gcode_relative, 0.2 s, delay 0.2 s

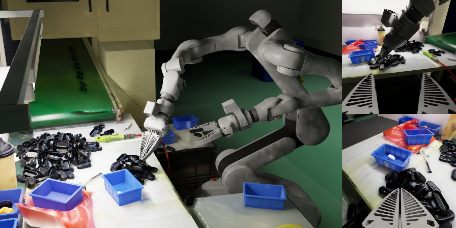R 561 345 63, 42 52 -74, 78 -62 0, 1. L 349 260 101, 94 0 -33, 0 -100 0, 119. Camera 603 1720 740, -10 -93 -34, -99 11 0

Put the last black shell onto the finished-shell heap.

T1 G91 G1 X0.0 Y0.6 Z-0.5 A-0.2 B0.0 C0.0 S14.7
